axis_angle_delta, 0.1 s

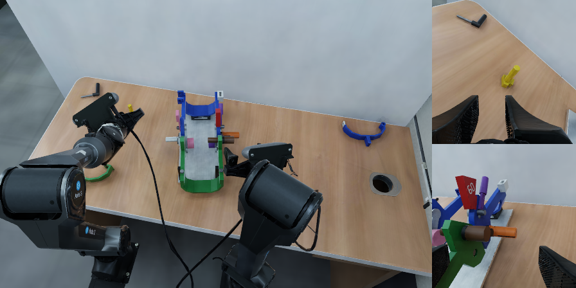R 300 -100 101, 79 53 -33, 47 -85 -23, 90. L 321 248 99, 73 28 -63, 59 -73 35, 28. Camera -178 -117 807, 56 11 -82, 20 -98 1

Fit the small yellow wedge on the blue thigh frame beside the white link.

right position: 0.0 0.0 0.0; gripper: 9.1
left position: 0.1 -0.1 -0.7; rotation: -0.87 -0.02 0.49 13.1; gripper: 2.8
